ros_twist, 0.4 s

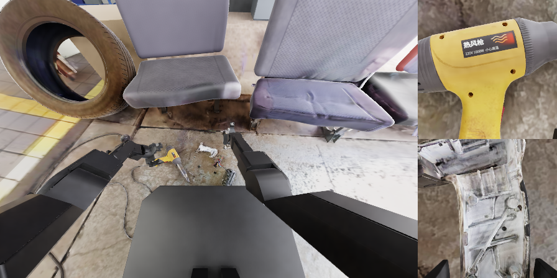R 624 -127 105, 43 -1 -90, -2 -100 1, 54. L 504 330 101, 20 -44 -88, -91 -40 0, 86. Base. Camera 217 23 812, 51 -1 -86, 0 -100 1

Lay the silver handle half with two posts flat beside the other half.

right_twist: {linear: {x: 0.024, y: -0.005, z: -0.047}, angular: {x: -0.02, y: -0.10, z: 0.00}}
right_gripper: {position: 0.027}
left_twist: {linear: {x: 0.000, y: 0.000, z: 0.000}, angular: {x: 0.00, y: 0.00, z: 0.00}}
left_gripper: {position: 0.086}
cmd_vel: {linear: {x: 0.000, y: 0.000}, angular: {z: 0.000}}
